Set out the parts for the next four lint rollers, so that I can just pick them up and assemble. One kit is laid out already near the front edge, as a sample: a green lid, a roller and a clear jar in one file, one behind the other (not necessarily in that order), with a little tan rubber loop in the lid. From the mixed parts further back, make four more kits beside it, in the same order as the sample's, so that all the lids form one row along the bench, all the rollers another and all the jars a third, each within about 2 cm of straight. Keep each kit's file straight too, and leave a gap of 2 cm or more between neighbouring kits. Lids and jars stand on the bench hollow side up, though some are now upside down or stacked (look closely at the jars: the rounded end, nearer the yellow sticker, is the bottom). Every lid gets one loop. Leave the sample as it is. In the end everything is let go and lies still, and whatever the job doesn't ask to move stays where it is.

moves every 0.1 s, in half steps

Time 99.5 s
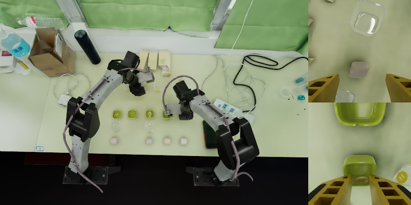C572 R541722309505600501497499600022 L482710341534594510529500404063

L501480510503498490500
L497488506501498492500
L496492503501498494500
L494498499
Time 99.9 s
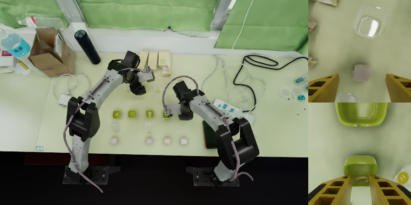C572 R541723309505600501497499600022 L483710343535593512529502404063

L492498497
L493496495
L492490497
L494488497
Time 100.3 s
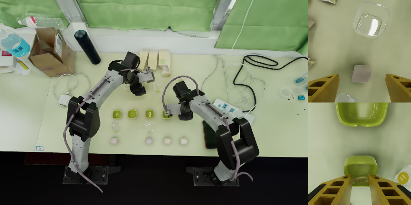C572 R541723309505600501497499600022 L483711343535593512529501404063

L494486497
L494486497
L494486499
L496484500
L500484500
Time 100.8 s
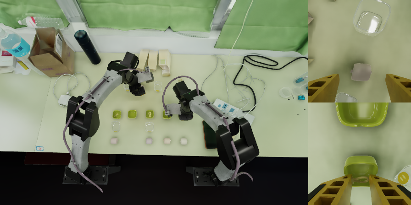C572 R541723309505600501497499600022 L482712342536593511530499405063

L502482500
L502482500
L502482502
L502482502
L502484502
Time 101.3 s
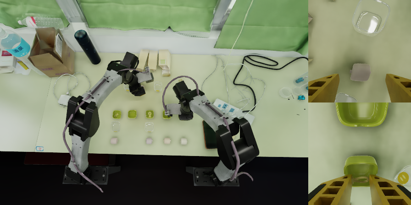C572 R541723309505600501497499600022 L482712342536593511530499405063

L500500500504508499500
L498516498502514498500
L499530496502518498500
L497536496500518500500
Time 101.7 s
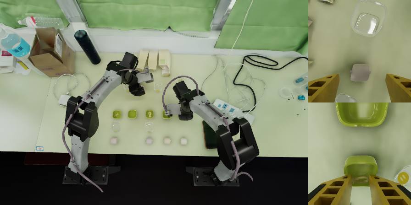C572 R541723309505600501497499600022 L482712342538592511526500404063

L497536496500516502500
L498538500500512502500
L500544502500510502500
L498550502498506502500
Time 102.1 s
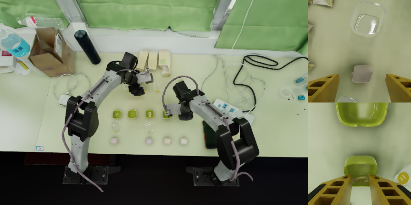C572 R541723309505600501497499600022 L482712343540591512523503403063

L498556500498506502500
L496560500496504503500
L497556496494504503500
L497552496494504503500
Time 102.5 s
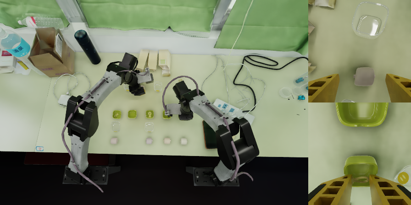C572 R541723309505600501497499600022 L483713344541590513522504403063

R500500500500500500490 L495552493493504505500
R502500500500500500504 L495552493491504505500
L495550493493504505500
L495550495493504505500
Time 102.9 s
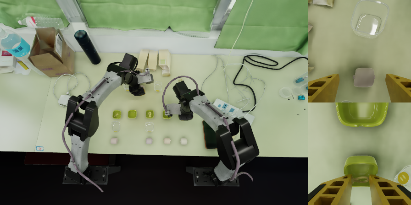C572 R541723309505600501497499600022 L483715343541591513522504402063

L495544495493504505500
L495532495496502503500
R500500500500500500490 L498512500
hold
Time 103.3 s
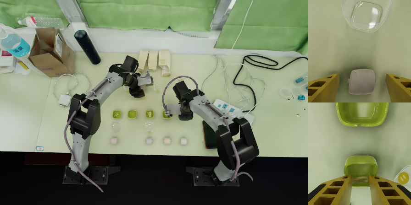C572 R541723309505600501497499600022 L482720342539592509521501402063

R500500500500500500504
hold
hold
R500500500500500500514
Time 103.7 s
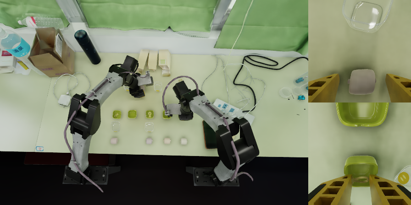C572 R541723309505600501497499600024 L482720343539592510521502402063

R500500500500500500510
R500500500500500500505
hold
hold
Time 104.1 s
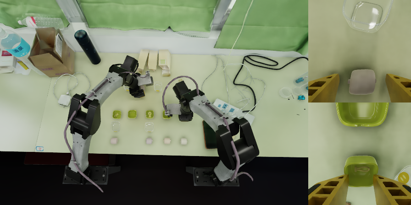C572 R541723309505600501497499600032 L482720343539591510521502402063

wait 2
R494452517507500505500 L505450511508500497500
R488406535517500508500 L509402523515500494500
R493398556515500508536 L509372523517500494500
R497404572515500508536 L509356525519500492500
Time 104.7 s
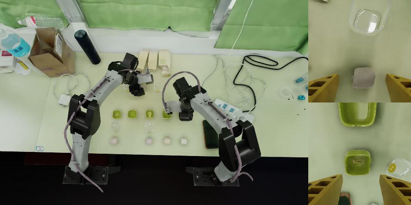C572 R541714312504600503497497600058 L482714343539591510521502402063

R508434562506500503518 L506364517517500492500
R516464550498500500500 L501406506511500495500
R517486544496500500500 L497446494502500498500
R512494534 L495466493
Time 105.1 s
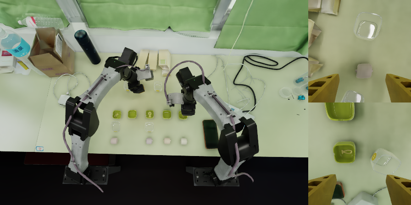C572 R543709318505600501497499600067 L482706343540591511521502402063

R505492523 L498476498
R500490518 L500484500504500499500
R500490516 L498490498
R500490516 L497496496500500500500
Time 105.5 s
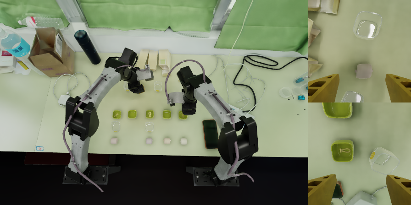C572 R543709318505600501497499600067 L482706344540591511521503402063

R500490516 L497498494
R500492514 L497500496
R499498506 L497506496498500500500
L497506494
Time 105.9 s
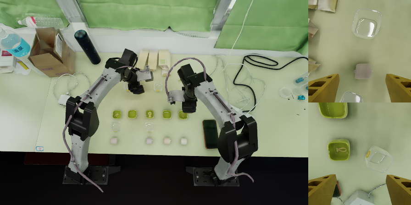C572 R544707320505600503497498600067 L482708343539591510521502402063

L497502496
L497502496
L499500496
L499500496
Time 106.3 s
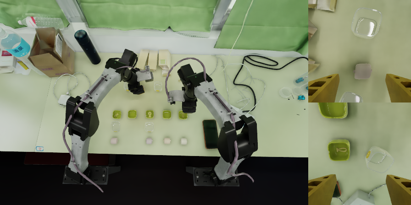C572 R544708320504600502497498600067 L482708343539591510521502402063

L499500496
L498498498
L498494500
L500494500
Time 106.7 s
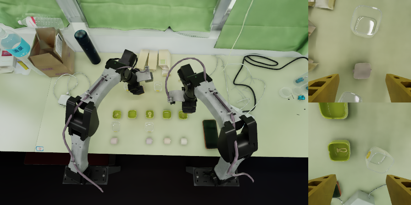C572 R543708320504600502497498600067 L482709343539592510521501402063

L500494500
L502494498
L502494498
L502494498
L502494498
L500506498500490500500
L499518496500478500500
L499528496498478502500
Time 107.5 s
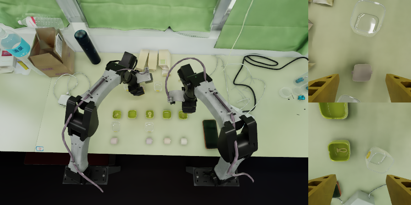C572 R543708320504600502497498600067 L481713342540591510524501403063

L498522498498480504500
L500514504500486502500
L500514504501488504500
L500516504501490504500
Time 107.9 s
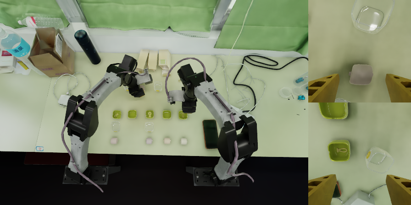C572 R543708320504600502497498600067 L481716342539591512530500404063

L500512502501492504500
L500512502501494504500
L501514504501494504500
L503518506501494504500
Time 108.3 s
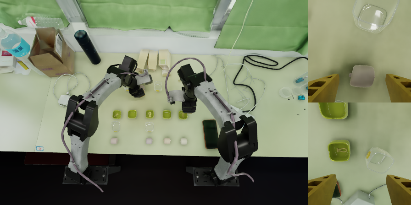C572 R543708320504600502497498600067 L481717343540591513531500405063

L501522504501496504500
L500522502500496504500
L500522498497496506500
L500518500499496506500
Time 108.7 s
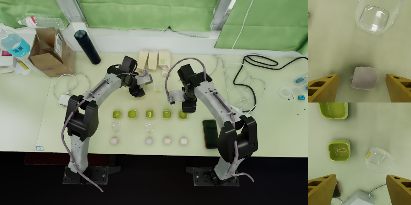C572 R543708320504600502497498600067 L481718343540591514531501405063

L500518500499496506500
L500518500499496506500
L500518498497496506500
L500518498498496504500
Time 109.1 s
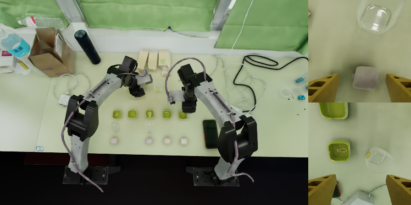C572 R543708320504600502497498600067 L481718344539591515532502405063

L502516496
L500516496
L499514496
L498512498
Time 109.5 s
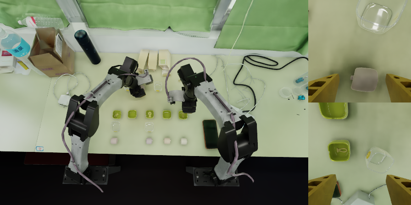C572 R543708320504600502497498600067 L482719343538591515533502406063

L500508500
hold
hold
hold
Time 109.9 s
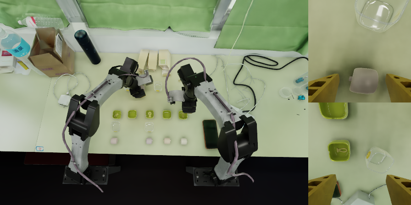C572 R543708320504600502497498600067 L481720343538592514533501406063

hold
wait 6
L500496500500500500461
L500498500500500500461
L500496502502500500482
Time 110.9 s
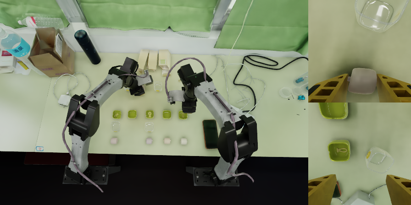C572 R543708320504600502497498600067 L481720343538592514533501406036

L500498500500500500488
L500498500500500500488
L500498500500500500488
R501498506500508504500 L502466502504498499490
R502498512501516508500 L504438502508496497490
R504498517501524510500 L505408505511494495490
R504500515501524510500 L505400505513494494490
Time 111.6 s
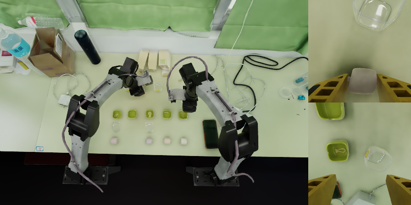C572 R544707321502600502501498600067 L481720342537592513534500406036

R502498516502528512500 L500400482513484494490
R500496520504532517500 L494410455509474495490
R500494520504532517500 L488432434502468498490
R501492520504538519500 L487452424500460498490
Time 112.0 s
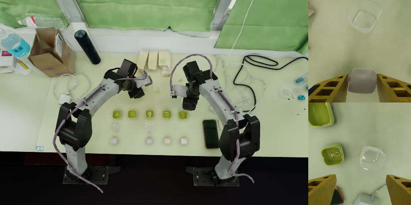C572 R545707324496600504516497599067 L481710335537591520544502410036

R501490522505542521500 L484466421500454498490
R500490516506534519500 L481470439500460498490
R504510517500530516500 L481470441502458498490
R506530519496526514500 L480474437504454497490
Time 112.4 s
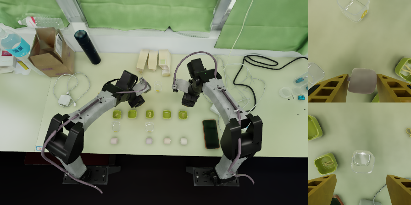C572 R545707329489599510531494595067 L480708323533591525559501420036

R506534513495522509500 L481478443502460498490
R506548501491514505500 L481476441502458498490
R501552492494508503500 L480478437504454497490
R502546486494506503500 L479480443504460499490
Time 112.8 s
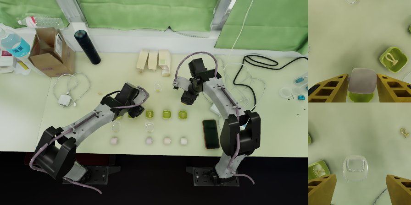C572 R545712332486598511537494593067 L479708311528592529573499431036

R504538480492506501500 L479480443504456497490
R504528482492506501500 L475482438504452497490
R504520484494504501500 L477486445504458499490
R504520484494504501500 L477484445506456497490
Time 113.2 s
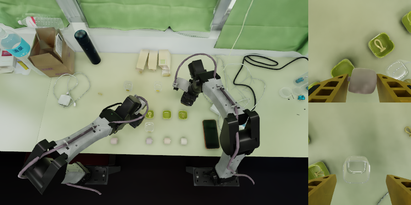C572 R545713331486598511537495593067 L479707301523592533583498445036

R504520484494504501500 L473486438504450499490
R504520484494504501500 L474488446504456499490
R504514486494504501500 L473488444504454497490
R503508494 L467494437504450499490
